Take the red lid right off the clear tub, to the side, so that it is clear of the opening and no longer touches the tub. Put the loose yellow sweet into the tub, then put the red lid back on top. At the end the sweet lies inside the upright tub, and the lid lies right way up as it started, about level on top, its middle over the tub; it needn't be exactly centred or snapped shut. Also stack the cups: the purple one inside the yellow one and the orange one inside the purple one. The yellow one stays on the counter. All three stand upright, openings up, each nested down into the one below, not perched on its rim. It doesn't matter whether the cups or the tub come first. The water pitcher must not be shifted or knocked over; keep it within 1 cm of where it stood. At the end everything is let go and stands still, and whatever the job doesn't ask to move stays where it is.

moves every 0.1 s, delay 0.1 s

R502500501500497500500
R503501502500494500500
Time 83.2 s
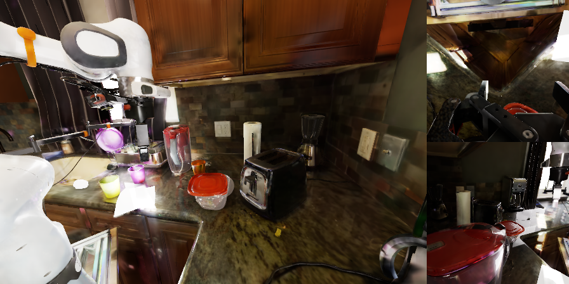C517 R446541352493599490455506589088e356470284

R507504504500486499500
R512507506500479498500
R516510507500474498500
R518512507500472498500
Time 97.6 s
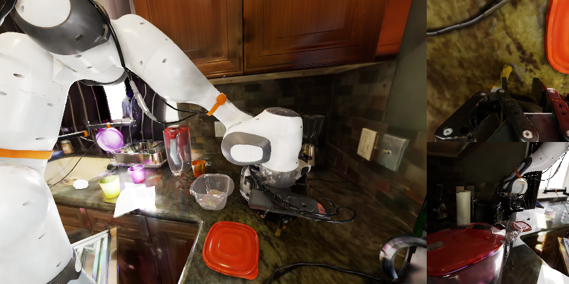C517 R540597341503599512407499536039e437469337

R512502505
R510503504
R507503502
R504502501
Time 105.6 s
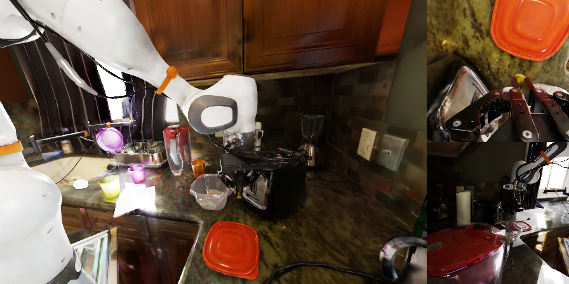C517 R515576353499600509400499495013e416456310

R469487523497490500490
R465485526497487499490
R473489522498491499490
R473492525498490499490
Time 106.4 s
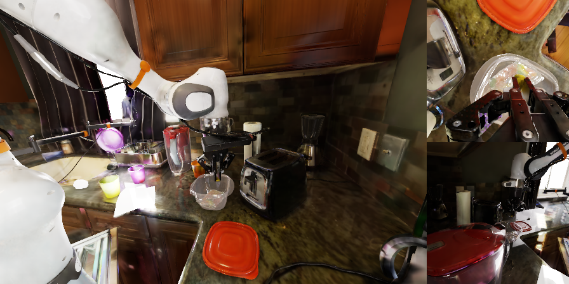C517 R498569368498600505405500470012e410455302

R487525537495485498490
R494537533496487498490
R500546529497489498490
R504543522498493498490
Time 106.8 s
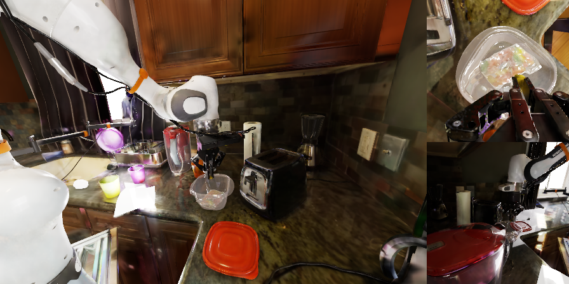C517 R492574377498600502410499456012e412455307

R506547515498496499490
R508550511
R507540509
R508535507
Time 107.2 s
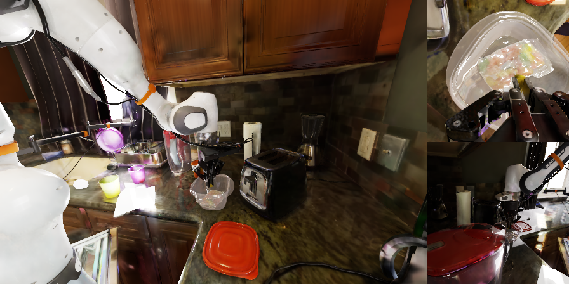C517 R492586380498600500412498452012e415456317

R507529507
R507520507
R506514507
R506510507501501498517
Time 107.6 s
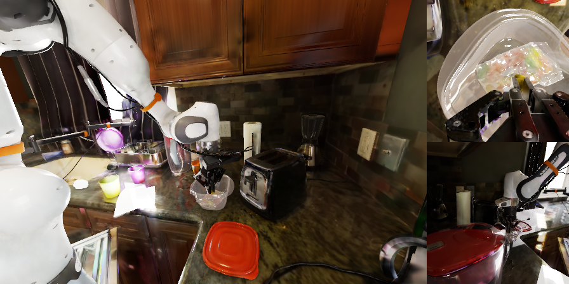C517 R492592380498600499413498452012e417457323

R505507507501501498517
R505506507501501498517
R504506506501501498508
R504498505
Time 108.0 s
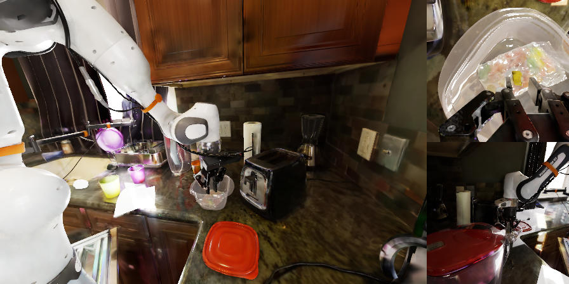C517 R493593381499600500412499452029e417457324

R503488502
R504470501
R504452500
R502450498
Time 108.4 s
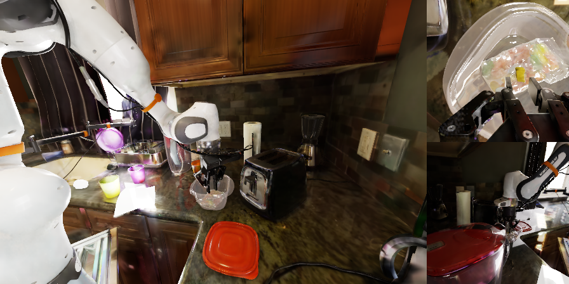C517 R493591383500600501413500451029e416457323

R500454497
R499470495
R499483494497502500500
R500492493497502500500
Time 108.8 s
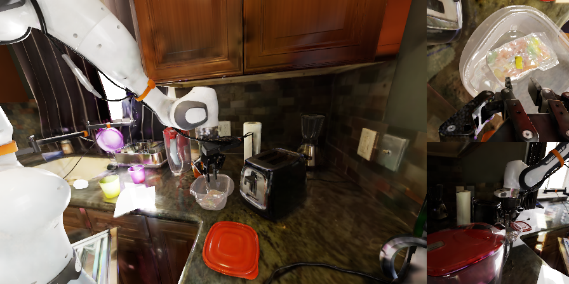C517 R493579384500600503413502451029e414455315

R501496493496502500500
R501497493496502500500
R501497493496502500500
R502496495497502500500
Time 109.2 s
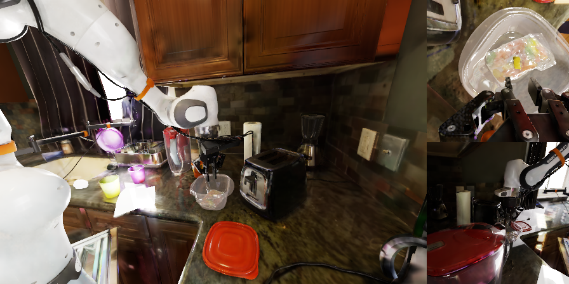C517 R493579383500600502413501451029e414455314

R502496498
R502496500
R500498501
hold
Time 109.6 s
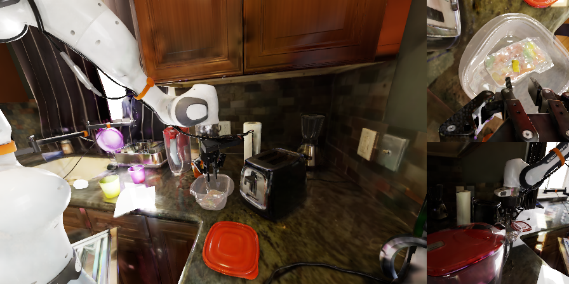C517 R494578382500600500412500453029e414455314

hold
hold
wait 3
R499498492
R498495485
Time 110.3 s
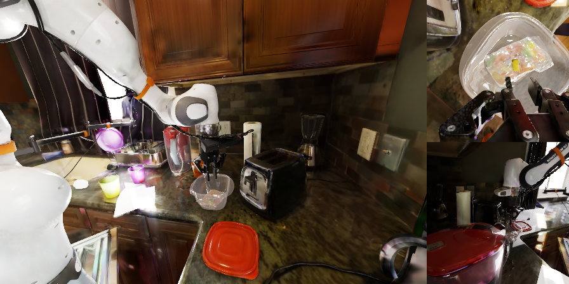C517 R493578382500600499412500453029e414455313

R497492471501500499500
R494491460
R491491455503500499500
R489495451504500499500
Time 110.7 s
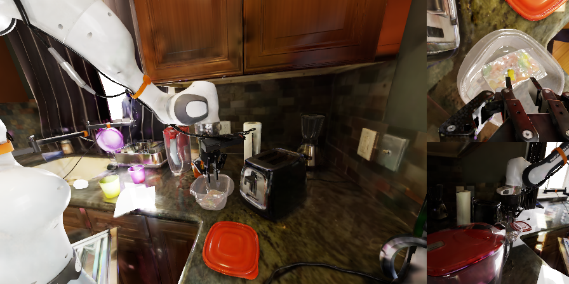C517 R494576375501600498412500452029e412455308

R488499451505500498500
R487502451504500498500
R488506452505499498500
R489509453505499497500
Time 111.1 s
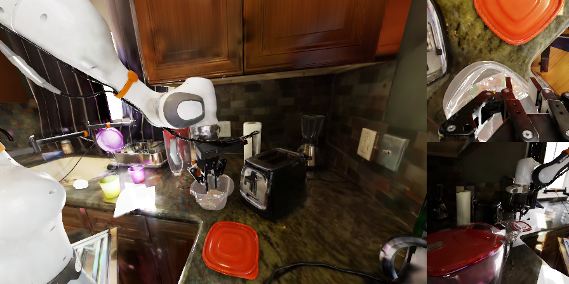C517 R493575360502600498412501453029e408456295

R491511455505498497500
R493512456506498496506
R494513457506497496506
R494513457506497495500
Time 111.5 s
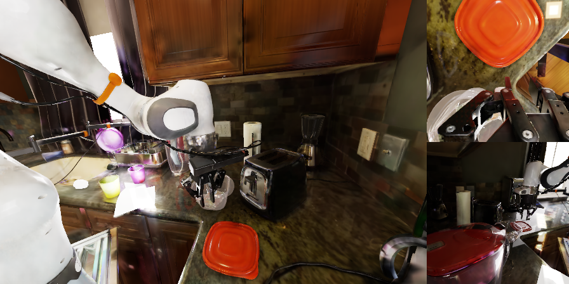C517 R491578345503600499411502454033e402457286

R494516458506497495500
R494518461506497495500
R495518465505497496500
R496514475505498496500
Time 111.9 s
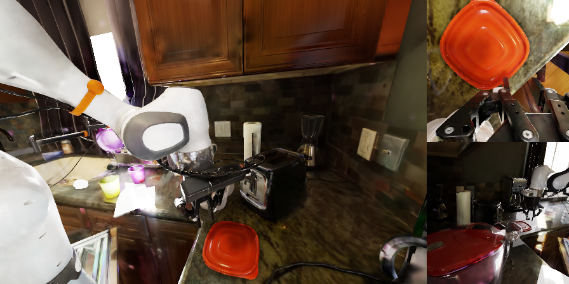C517 R489583331505600501411505454035e396459280

R498515482504498496500
R499516487504497496500
R500517489503497496500
R501516490503498497500
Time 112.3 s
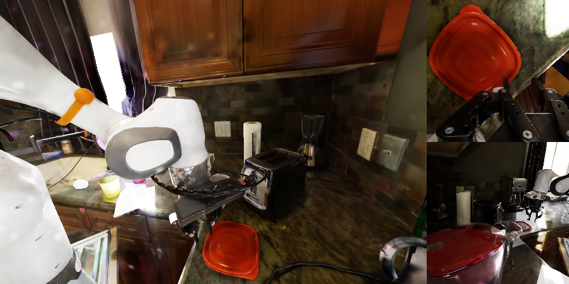C517 R488587325506600503411507454035e394460278

R502515490502498497500
R503513491501498497500
R503512493501498497500
R503513495501498497500e507497507
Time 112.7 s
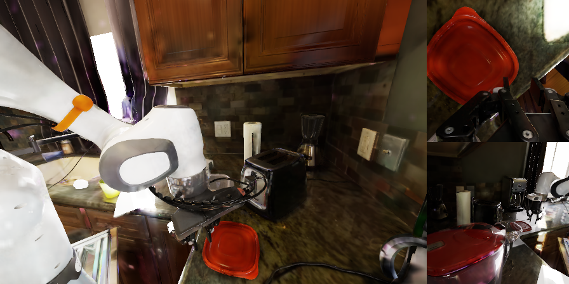C517 R487590323506600504412508454035e395460278

R503513496501498497500
R503513497501498497500
R503510500501498497500
R503507502501498498500
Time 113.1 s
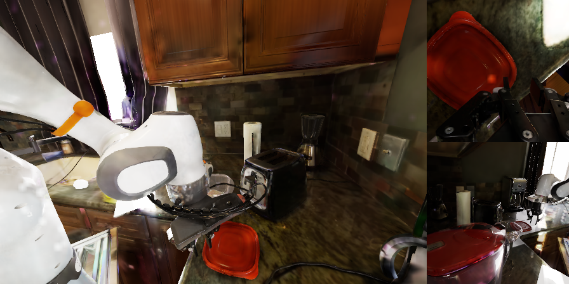C517 R487593321507600504412508454035e396459279

R503505502501498498500
R504504503502498498500
R504503502502498498500
R504503502502498498500
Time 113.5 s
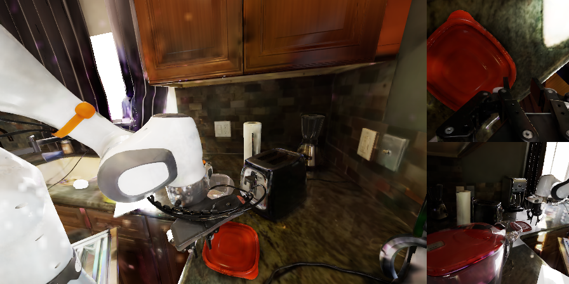C517 R487594321507600504412508454035e397459280

R503503502
R501503501
R500502501
hold
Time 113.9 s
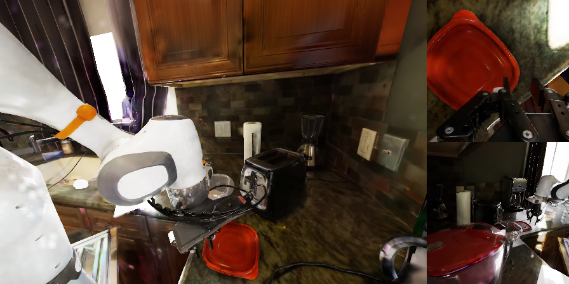C517 R488595321509600505413510452035e398459281

hold
hold
hold
R501508501
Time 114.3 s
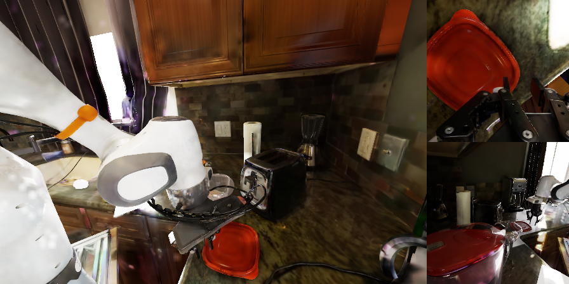C517 R488595321509599505413510452035e398459281

R503517501
R502523501
R502526500
R502522499
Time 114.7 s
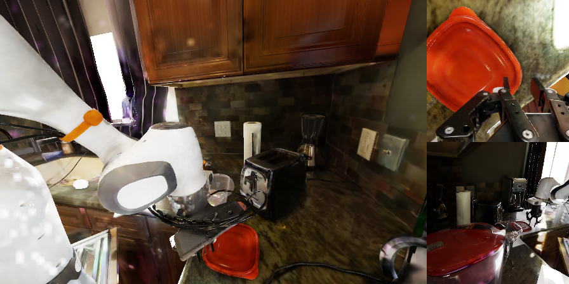C517 R488598322509599507413511453035e402458283

R502517498
R502512498
R502508499
R502504499499500500465
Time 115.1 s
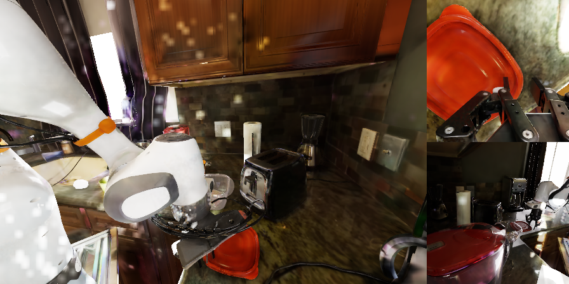C517 R488604322509599506413510452035e408457289

R501501500499500500465
R500501499499500500469
R499501499499500501478
R498501498499500501488
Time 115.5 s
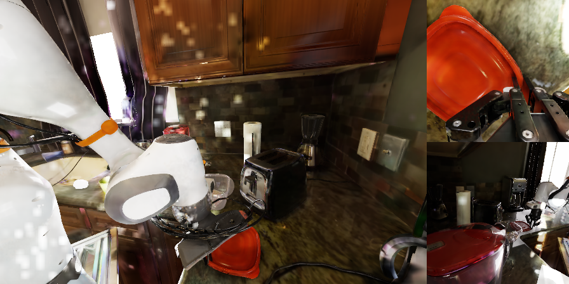C517 R489604322510599506413512453011e409457290

R498501499499500501490
R497492499499500501490
R497483499499500501490
R493459499e450513452
R491437500e427523434
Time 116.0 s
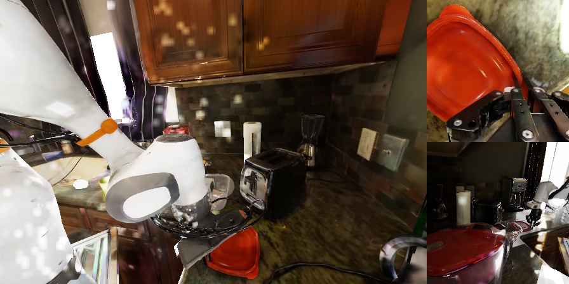C517 R488603322508600505413509452010e407457288

R488418506501501498490
R492430505502501496490
R488428506502501495490
R485443514501500496490
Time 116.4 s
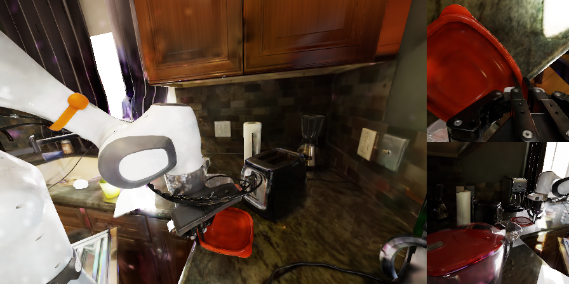C517 R485587325506600505414507450010e392462275

R483453524500500497490
R483462533
R485474527
R486481532500501499490e501506490
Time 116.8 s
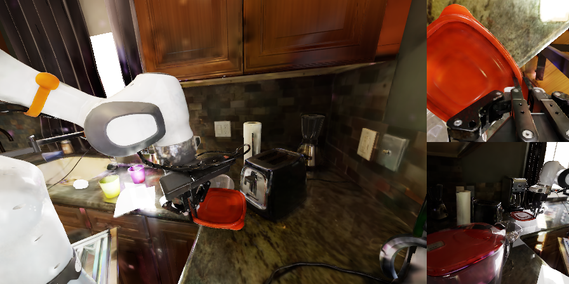C517 R481575332508600506415510448010e383467267

R486485536500500499490e508502494
R485486542
R488487534
R492491535499501499490
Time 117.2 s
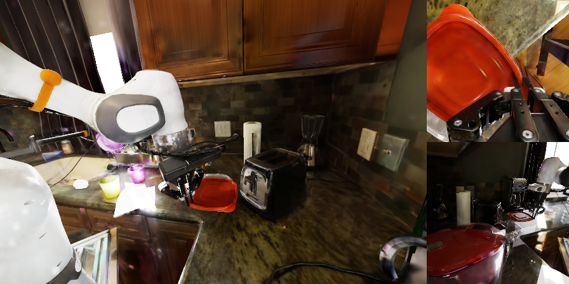C517 R477572343508599507416511446010e385467266

R497495537
R500497543498501499490
R504497537
R508501538
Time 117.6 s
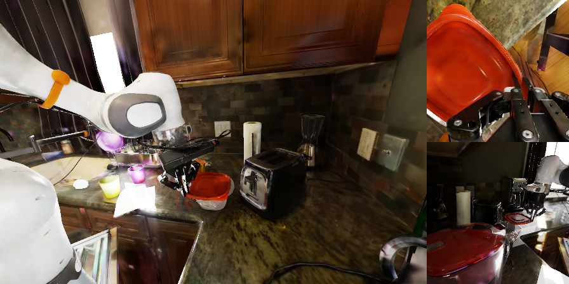C517 R473572353507599507417510444010e390465268

R511505537499502498490
R512506536
R511506530499502499490
R511507523
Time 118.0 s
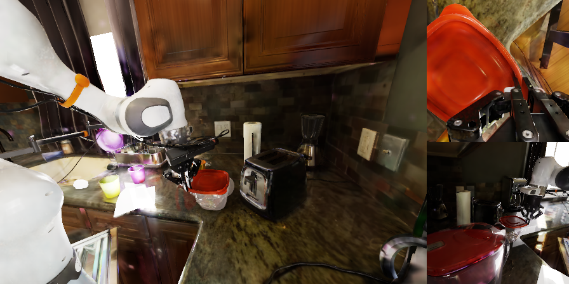C517 R473575363507600507418510444010e397461276

R511508518
R510508514499502498490
R509507512500502498490
R508503510500503498490
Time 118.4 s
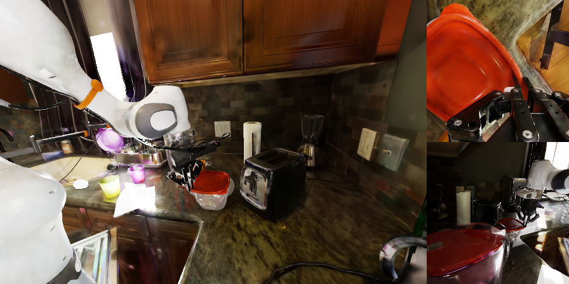C517 R474579367507600505419509443010e402458283

R508502508501503499490
R507502507501503499490
R506505505
R505507505
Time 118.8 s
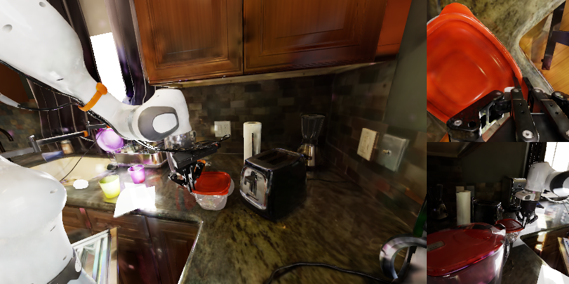C517 R475580368508600506418510443010e403457286

R504506504
R503503505
R503499505
R503498505
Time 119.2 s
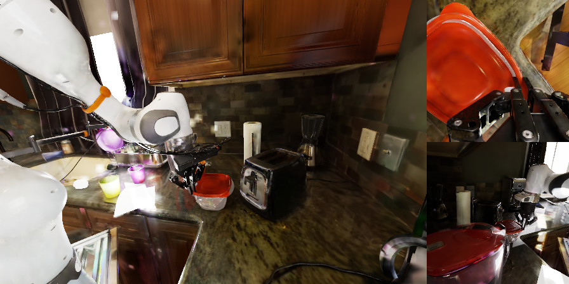C517 R476582368508600505418509443010e404457288

R503498505
R503498505
R503498504
R502498503
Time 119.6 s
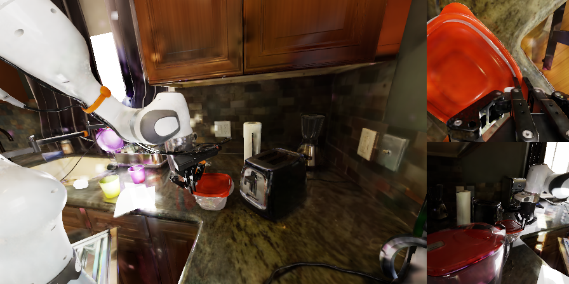C517 R476582369508600505418510444010e404457288

R502498502
R502498501
R502498500
hold
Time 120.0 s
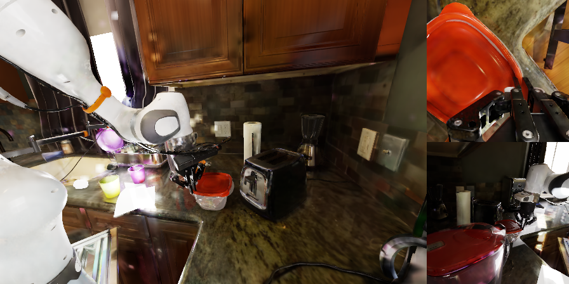C517 R476582369508599506417510445010e405457289

hold
hold
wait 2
R500500499500500500524
R500500499500500500524
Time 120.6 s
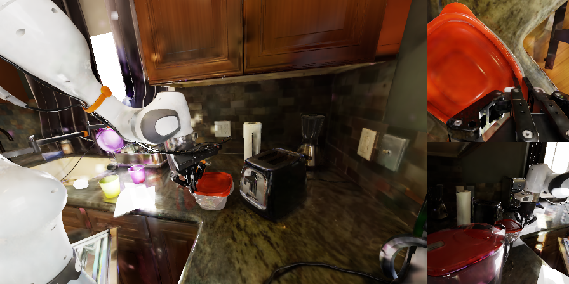C517 R476582370508599506417510445010e405457289

R499500499500500500523
R499500500500500500514
R499491500500500500505
R499482500
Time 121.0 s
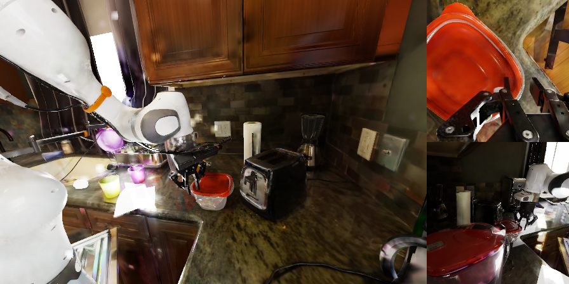C517 R477582370508599506417510445034e404457288

R487475507
R474470513
R464469518501500501500
R457473521
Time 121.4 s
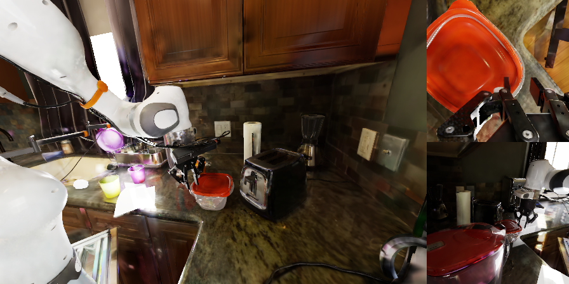C517 R475577372509599506417511445034e403457286

R455477521
R453481520501500502500
R463487513
R462491512
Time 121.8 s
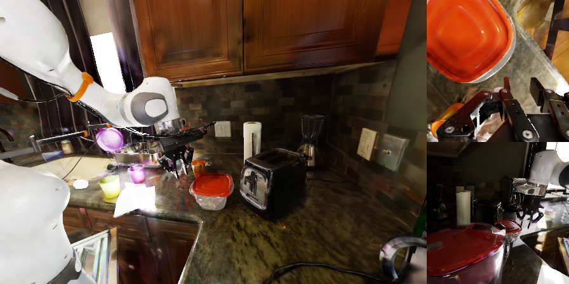C517 R464570381508599508417511445034e401458282

R460493512501501501500
R455493516
R462495511
R461496511500501501500
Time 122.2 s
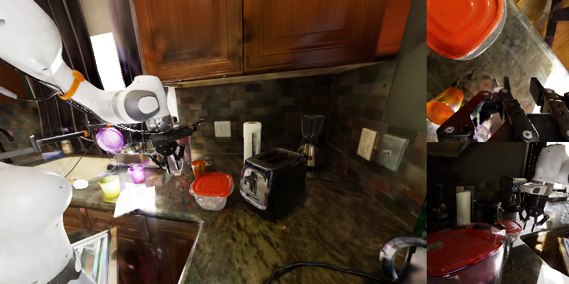C517 R454568387507599510417512445034e401459281

R460497512
R456498515501501501500
R464498510
R464499511
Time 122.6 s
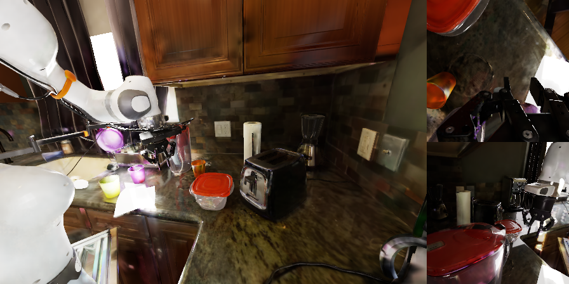C517 R443567393506599511417511446034e401459281

R463500513501501501500
R459500517
R467501514
R467502516
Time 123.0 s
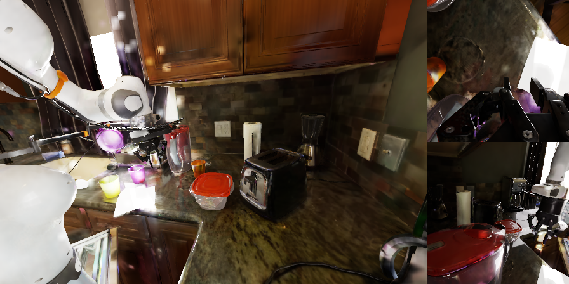C517 R432566398505599512417511446034e401458282

R467502520501501500500
R462501525
R470501521
R469501523501501500500
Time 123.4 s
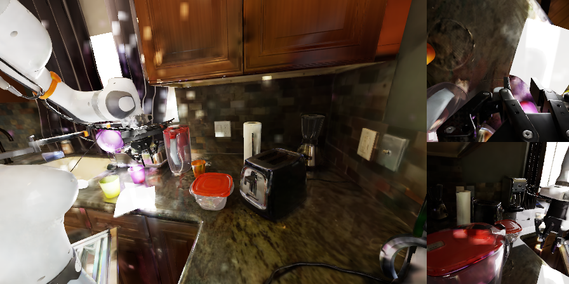C517 R422566403504599513416511446034e402458285

R468501524
R463501527
R471501522
R469504523501501500500
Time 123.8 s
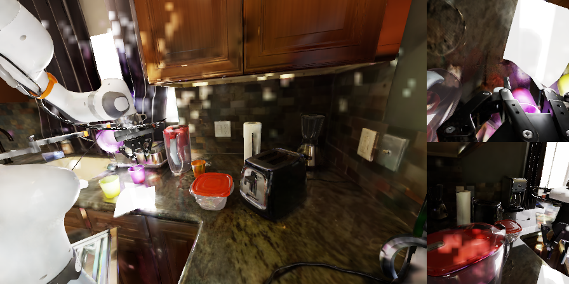C517 R412565409504599514416511447034e402456289

R468506525
R463507527502501500500
R470506522
R468508523
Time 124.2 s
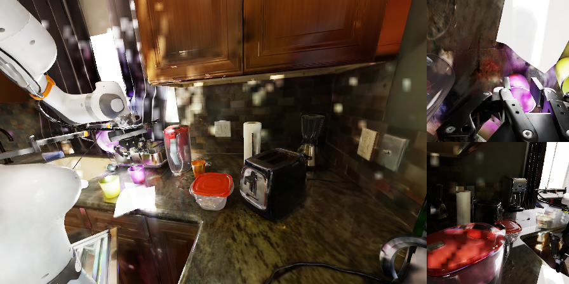C517 R403566416503599516416512447034e401455296

R467510524
R464511526501501500500
R469510523
R474513520
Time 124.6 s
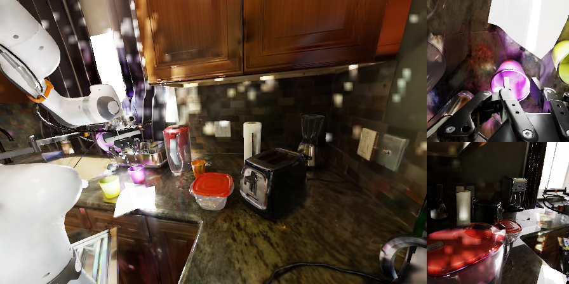C517 R393568422504598517416512447034e400454303

R479515517
R483515514500501501500
R485514512
R487512511
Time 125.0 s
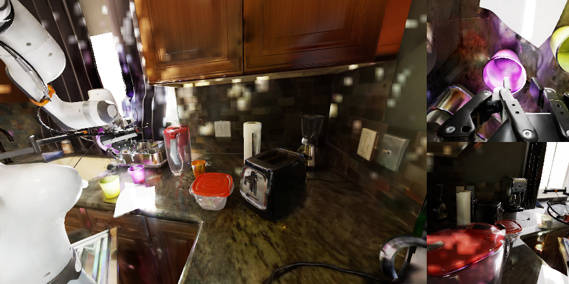C517 R387571426503598517416512447034e399454309

R489509509
R491509507
R494510504
R495511503
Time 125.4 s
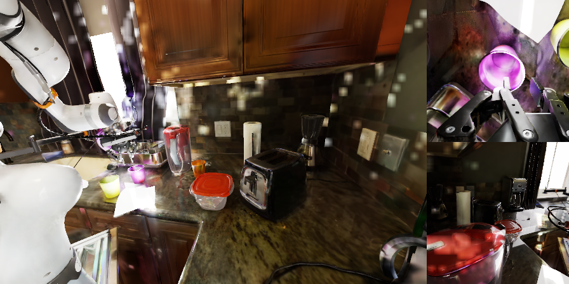C517 R385574428503598517416511448034e399454314

R496512502
R497510502
R497507501
R498505501
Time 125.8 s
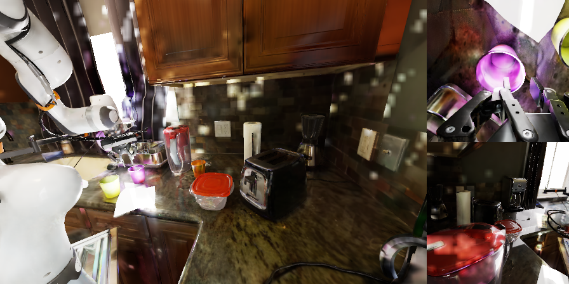C517 R384576429502599517415511448034e398454316

R498503500
R498502500
R498502500
R499502500
R501502500
